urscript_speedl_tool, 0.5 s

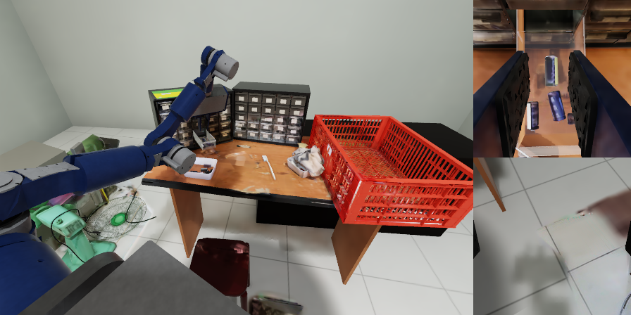R 605 752 162, 40 68 62, 83 1 -56, 86. L -138 348 758, -19 89 41, 89 -1 45, 22. Base. Head 33 34. Camera 487, 0 55 83, 100 0 0

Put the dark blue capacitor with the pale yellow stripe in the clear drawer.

speedl(in_tool([0.000, 0.000, 0.000, 0.00, 0.00, 0.00]), a=5) # right
rq_move(0) # right
speedl(in_tool([-0.035, 0.005, -0.102, 0.00, 0.02, 0.02]), a=5) # left
rq_move(0) # left
set_base([0.000, 0.000, 0.000])
set_head([0.00, 0.00])
